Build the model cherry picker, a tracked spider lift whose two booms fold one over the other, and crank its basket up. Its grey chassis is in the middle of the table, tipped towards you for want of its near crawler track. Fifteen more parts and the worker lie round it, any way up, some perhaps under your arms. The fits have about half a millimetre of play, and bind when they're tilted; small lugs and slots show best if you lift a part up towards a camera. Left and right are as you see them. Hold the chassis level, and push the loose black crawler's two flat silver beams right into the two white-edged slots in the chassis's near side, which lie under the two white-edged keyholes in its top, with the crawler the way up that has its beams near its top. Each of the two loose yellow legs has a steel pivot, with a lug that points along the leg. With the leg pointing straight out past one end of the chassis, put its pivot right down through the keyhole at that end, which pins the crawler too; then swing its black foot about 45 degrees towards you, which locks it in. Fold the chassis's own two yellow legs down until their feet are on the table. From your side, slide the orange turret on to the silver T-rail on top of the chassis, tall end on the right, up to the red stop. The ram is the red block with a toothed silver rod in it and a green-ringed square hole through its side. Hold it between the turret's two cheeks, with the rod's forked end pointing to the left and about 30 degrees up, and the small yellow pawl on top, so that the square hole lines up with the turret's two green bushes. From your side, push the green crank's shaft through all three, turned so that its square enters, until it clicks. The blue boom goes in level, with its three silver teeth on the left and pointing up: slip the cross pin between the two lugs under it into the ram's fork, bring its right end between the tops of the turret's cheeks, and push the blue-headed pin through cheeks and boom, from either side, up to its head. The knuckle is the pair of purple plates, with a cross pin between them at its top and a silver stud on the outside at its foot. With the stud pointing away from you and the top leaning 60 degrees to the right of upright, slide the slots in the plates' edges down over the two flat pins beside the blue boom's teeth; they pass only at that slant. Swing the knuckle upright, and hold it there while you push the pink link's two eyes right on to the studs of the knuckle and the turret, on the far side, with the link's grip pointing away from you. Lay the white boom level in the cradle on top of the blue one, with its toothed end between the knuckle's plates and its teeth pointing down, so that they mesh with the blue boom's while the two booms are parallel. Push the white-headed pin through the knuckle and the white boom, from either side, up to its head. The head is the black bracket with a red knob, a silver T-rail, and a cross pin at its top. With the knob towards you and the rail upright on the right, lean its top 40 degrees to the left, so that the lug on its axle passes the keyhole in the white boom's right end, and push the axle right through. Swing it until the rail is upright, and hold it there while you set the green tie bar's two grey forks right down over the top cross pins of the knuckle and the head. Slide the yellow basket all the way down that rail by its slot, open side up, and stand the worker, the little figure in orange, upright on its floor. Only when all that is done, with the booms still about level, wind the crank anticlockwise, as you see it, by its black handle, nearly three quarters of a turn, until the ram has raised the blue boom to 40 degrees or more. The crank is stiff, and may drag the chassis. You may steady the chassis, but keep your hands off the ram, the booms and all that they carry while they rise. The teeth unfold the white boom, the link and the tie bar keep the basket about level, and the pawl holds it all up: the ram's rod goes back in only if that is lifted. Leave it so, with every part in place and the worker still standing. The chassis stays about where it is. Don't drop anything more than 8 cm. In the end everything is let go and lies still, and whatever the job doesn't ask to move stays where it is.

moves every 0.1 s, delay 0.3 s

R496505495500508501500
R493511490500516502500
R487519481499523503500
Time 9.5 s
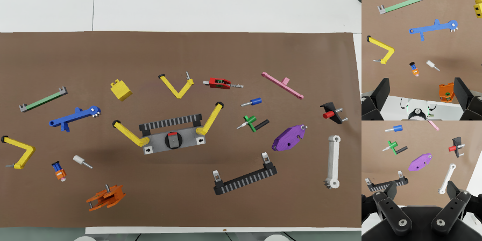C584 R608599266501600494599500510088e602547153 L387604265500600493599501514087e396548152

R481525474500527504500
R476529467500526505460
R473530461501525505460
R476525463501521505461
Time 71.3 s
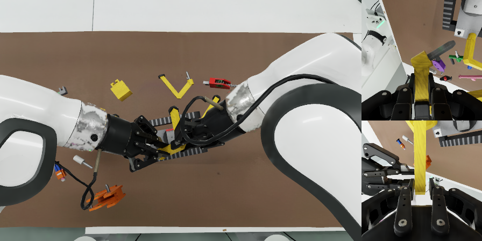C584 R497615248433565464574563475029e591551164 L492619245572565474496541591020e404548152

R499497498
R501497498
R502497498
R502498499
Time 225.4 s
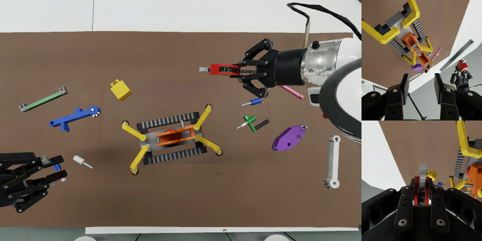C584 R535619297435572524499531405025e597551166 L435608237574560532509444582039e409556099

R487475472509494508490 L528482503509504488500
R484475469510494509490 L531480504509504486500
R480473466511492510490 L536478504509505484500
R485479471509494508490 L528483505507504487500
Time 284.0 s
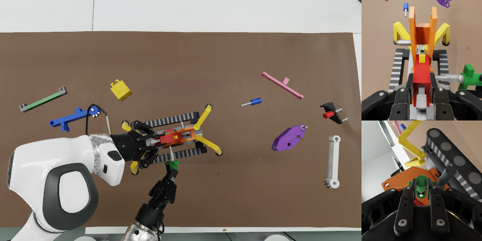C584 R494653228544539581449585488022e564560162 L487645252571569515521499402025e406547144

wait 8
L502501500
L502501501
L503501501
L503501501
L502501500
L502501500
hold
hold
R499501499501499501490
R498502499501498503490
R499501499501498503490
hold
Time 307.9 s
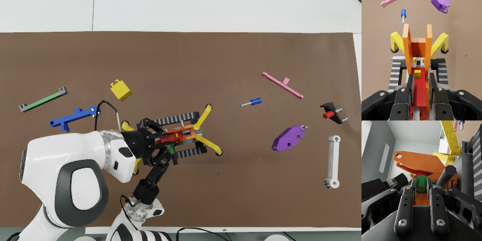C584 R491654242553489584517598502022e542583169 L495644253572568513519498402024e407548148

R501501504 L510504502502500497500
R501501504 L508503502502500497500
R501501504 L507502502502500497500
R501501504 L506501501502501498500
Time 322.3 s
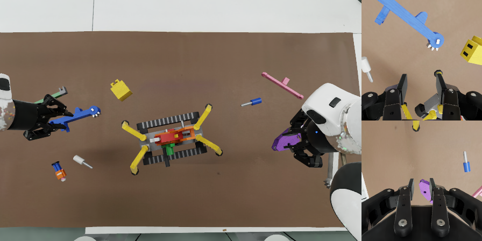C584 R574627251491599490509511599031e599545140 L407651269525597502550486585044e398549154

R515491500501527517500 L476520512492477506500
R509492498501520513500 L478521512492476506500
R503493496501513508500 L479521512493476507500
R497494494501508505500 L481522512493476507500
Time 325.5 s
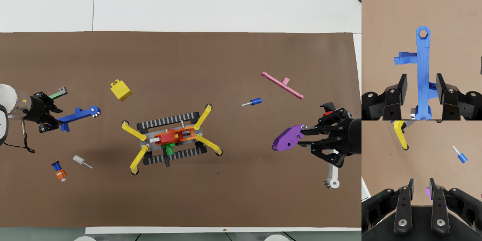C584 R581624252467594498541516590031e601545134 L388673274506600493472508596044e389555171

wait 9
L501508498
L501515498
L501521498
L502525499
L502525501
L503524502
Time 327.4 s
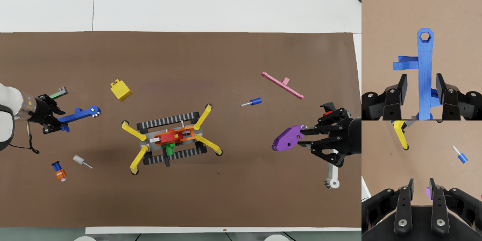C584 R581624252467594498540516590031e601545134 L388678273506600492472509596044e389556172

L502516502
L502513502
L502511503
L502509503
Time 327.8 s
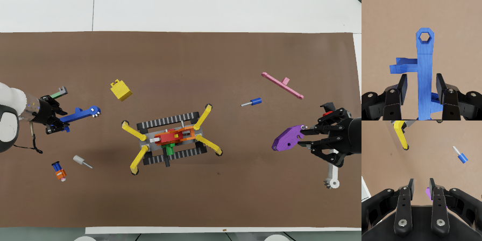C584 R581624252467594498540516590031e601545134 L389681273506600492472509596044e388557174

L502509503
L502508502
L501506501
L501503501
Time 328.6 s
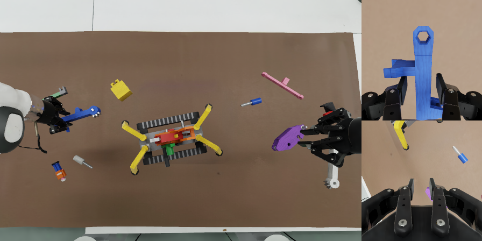C584 R581624252467594498540516590031e601545134 L389684274506600493472508596044e387557175

L500498500
L500498500
L500498500
L500498500
L499498500
L499498500
L499498500
L499498500
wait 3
L499499499500500500460
L499500499500500500460
L500500499499500500460
L500500499499500500474
L500500499499500500480
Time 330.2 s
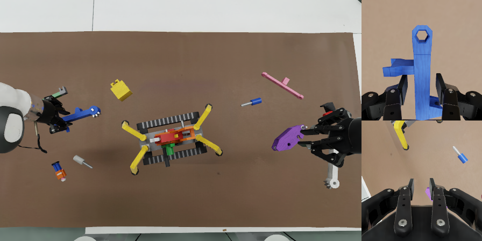C584 R581624252467594498540516590031e601545134 L389684274506600494472508596026e387557175

L500500499499500500480
L500500499499500500480
hold
hold
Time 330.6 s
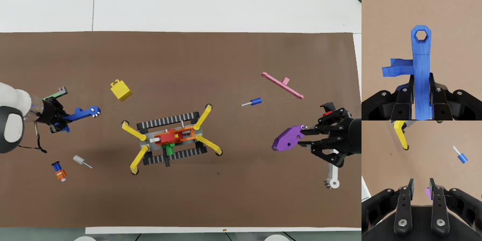C584 R581624252467594498540516590031e601545134 L389684274506600494472508596020e387557175

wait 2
L500498500
L500495500
L500488501
L500480501
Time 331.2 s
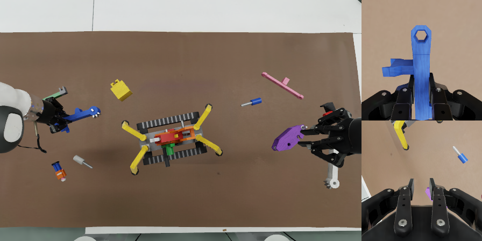C584 R581624252467594498540516590031e601545134 L389684274506600493472508596020e388557175

L500469501
L501461500
L502469500
L503480499
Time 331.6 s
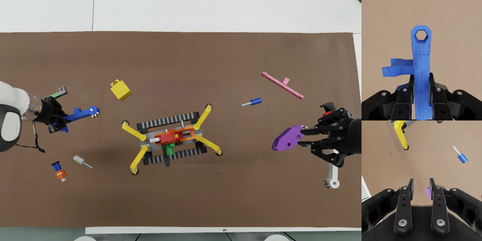C584 R581624252467594498540516590031e601545134 L389680274505600492472509596020e388557174

L504491499
L504498499
L504500499501499497490
L504500499501499497490
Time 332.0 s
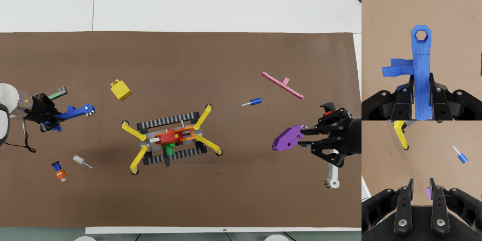C584 R581624252467594498540516590031e601545134 L388672274503600493472508596020e389555171

L505501499
L504501499
L502501499
hold
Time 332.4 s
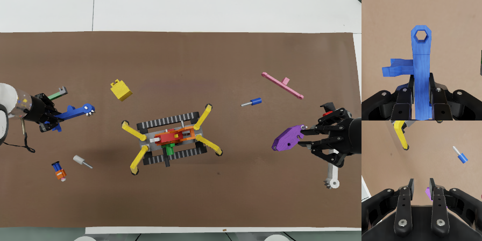C584 R581624252467594498540516590031e601545134 L389672274505600493471508595020e390555170

hold
hold
hold
hold
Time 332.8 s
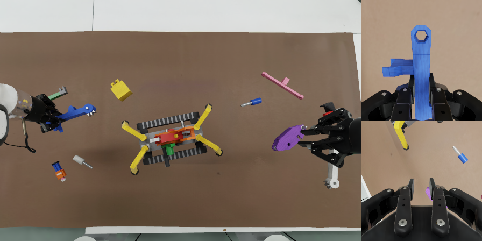C584 R581624252467594498540516590031e601545134 L389673274506600492471509595020e389555170

hold
hold
hold
hold
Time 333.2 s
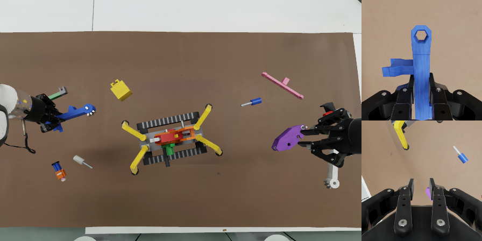C584 R581624252467594498540516590031e601545134 L389673274506600493471508596020e389555170

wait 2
R500506507502494497500 L503498500504508500490
R499511514504488494500 L506496500507515499490
R498520526506483492516 L508495498510520499490
R496529537506481491516 L509493496511522499490
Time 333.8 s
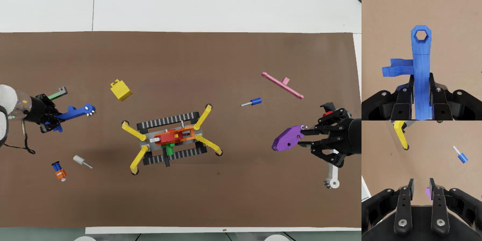C584 R581624252467595498539516591031e601545135 L389672274506600494473507596020e390554169

R495528536504485493515 L506494495508516500490
R495532541502486493500 L506493494507515501490
R495532546502486493500 L506493495507515501490
R495531548503486493500 L508494497508515501490
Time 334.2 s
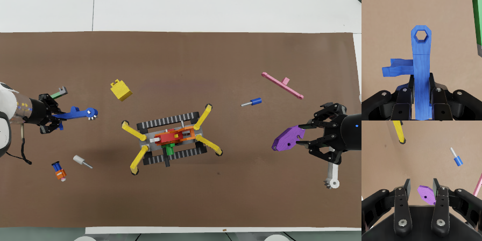C584 R581629256475597500525507597047e600545138 L392671274508600503494497600020e392553166

R494534550502486493500 L509494497508516501490
R494537551502486493500 L510493496508516502490
R494537550502486494500 L510492496508516502490
R493539550502486494500 L511491496508516503490
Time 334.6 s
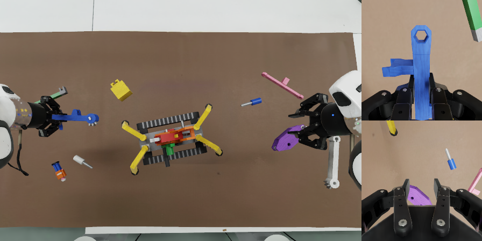C584 R581637265482598500512503599046e600546148 L394670274508599510509489599020e394551161

R493541549501485494500 L512490496509516503490
R493541547501486493500 L512490496508516503490
R493543545501485493500 L514489496509516503490
R493546543501484493500 L515489496509517503490
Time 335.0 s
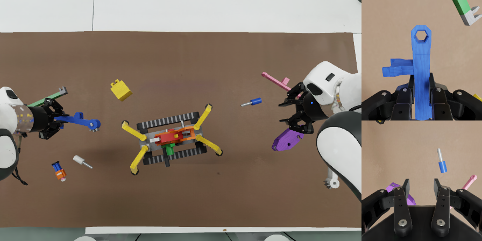C584 R580647275488599500498500600046e598549159 L397668273509598517526481595020e397549157

R493544539501485494500 L516489496508516503490
R494548533501488495500 L518489496508516504490
R495551529501490496500 L520488497509516505490
R495550524500492497500 L520488497509516504490
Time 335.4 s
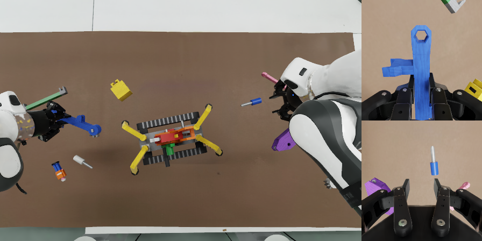C584 R579658283496600500483499599046e597553170 L399665272510596525542473587020e399548153

R495537520500494498500 L523486496510518505490
R495524517500496499500 L525484495511520506490
R496513515 L528482494513521508490
R496507514 L530480493513522508490
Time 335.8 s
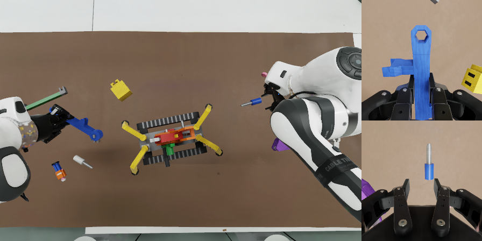C584 R579670287499600500475500597046e596557177 L404663272511594532557468576020e402548148

R496506513 L530479493513522509490
R496507512 L530479493513523510490
R497508510 L530478493514522510490
R498508508 L532479493514522510490
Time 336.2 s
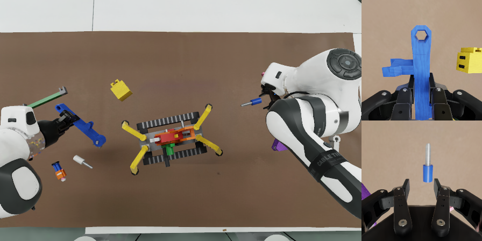C584 R579671288500600500474500597046e596558179 L411659270511590542574464557020e405547142

R500506506 L533479493513522511490
R501502503 L533479493513522511490
L534478493513521512490
R501497499 L534478493514521512490
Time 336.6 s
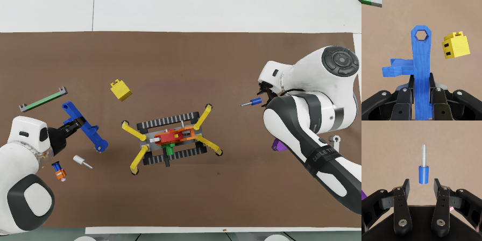C584 R578673290500600500473500596046e596560181 L419653268512585552589468533020e406547136

R500497498 L535478493514520513490
R500498497 L535478493514520514490
R500498497 L536479493513520515490
R500498497 L537479493513520516490
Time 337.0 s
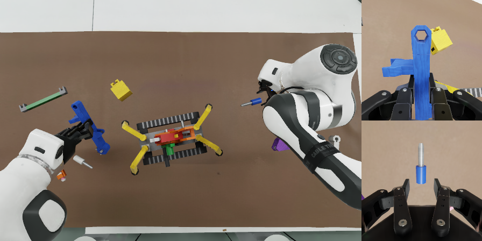C584 R578674291500600500473500596046e596561182 L428648267512578561597477510020e406547131

R501498497 L538479493514520516490
R501498497 L537479493514519517490
R501498497 L536480493514519517490
R501498497 L535480494514518518490
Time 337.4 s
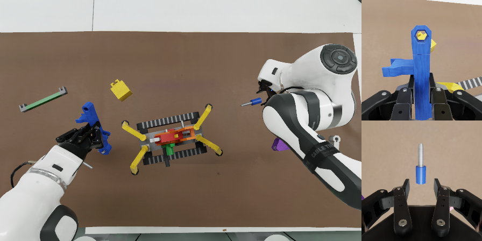C584 R578674291500600500473500596046e596561182 L436643265513571569599492489020e407547127

R501498497 L533480495514517519490
R501499497 L533480495514516520490
R501499496 L532480495514516521490
R501500496 L532480495515515521490
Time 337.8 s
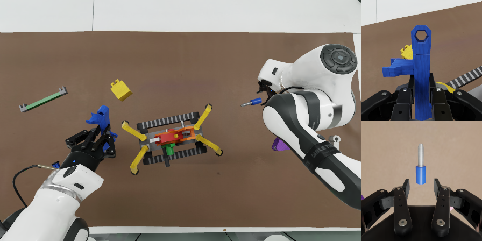C584 R578673292500600500473500596046e596560182 L446638263515562577595512472020e412549124

R501500496 L531480495515515521490
R500501497 L532481496515514521490
R500500499 L531481496515513522490
L532481496515513522490
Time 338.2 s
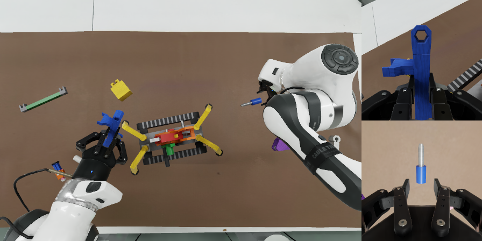C584 R578673291500600500473500596046e596560182 L454634261515554583586535462020e420552120

L531481496516512523490
L532481497516511523490
L531482497516510523490
L532482498516510523490e543536475
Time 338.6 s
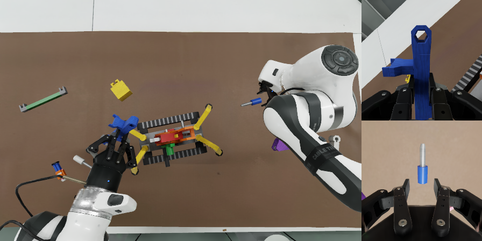C584 R578673291500600500473500596046e596560181 L461631259515545588571557459020e430557115

L532481499517510524490e542540476
L533482500517509523490
L533482500517508523490
L533483501517508523490
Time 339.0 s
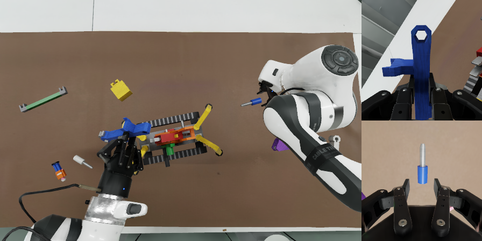C584 R578673291500600500473500596046e596560181 L467630258514536592551578462020e442565109

L533483501517507523490
L534485501517507523490
L534487501517506524490
L535489501518506524490e536577480
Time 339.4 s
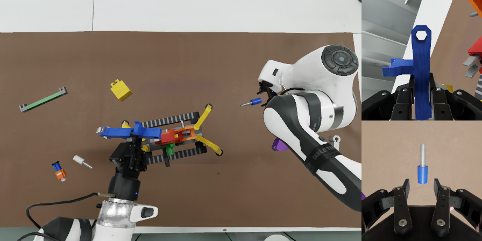C584 R578673291500600500473500596046e596560181 L471629257514526596528592471020e452577104

L533494502514505517490e529568485
L531497502511504510490
L529500502507503504490
L528501502504503500490
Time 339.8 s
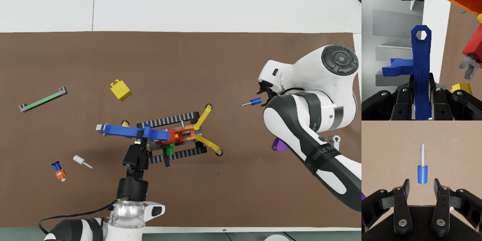C584 R578673291500600500473500596046e596560181 L475629257512516598504599483020e460591099

L528502502502503498490
L528502502501503497490
L528502502501503497490
L527501502501503497490
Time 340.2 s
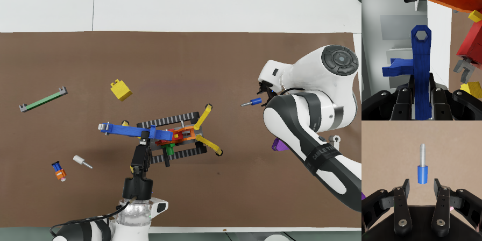C584 R578673291500600500473500596046e596560181 L477631257512512599497599489020e464602097

L526498502501503496490
L524496501501502496490
L524495501501502496490
L524495500501502496490
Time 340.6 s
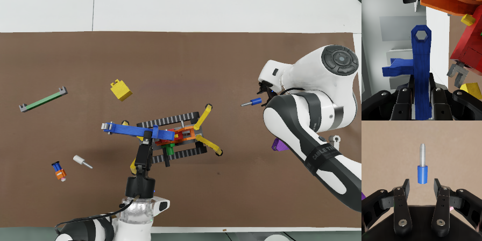C584 R578673291500600500473500596046e596560181 L478633258512512599496599488020e465604098

L523495500501502496490
L520496501501502496490
L513498501
L506499500
